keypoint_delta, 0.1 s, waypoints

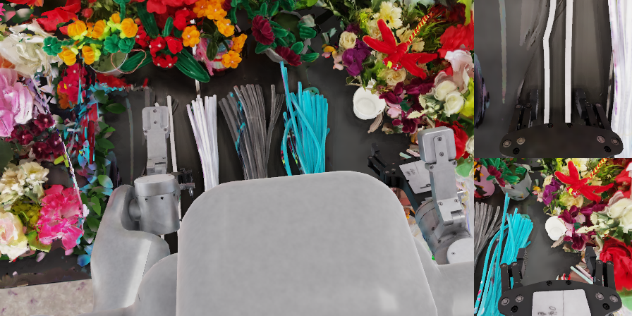R 250 1118 245, -18 58 79, 98 0 22, 70. L -123 1313 236, -4 94 35, 99 0 10, 46. Camera 1329, 0 98 20, 100 0 0

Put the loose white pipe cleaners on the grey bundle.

L499505500496500500505500501
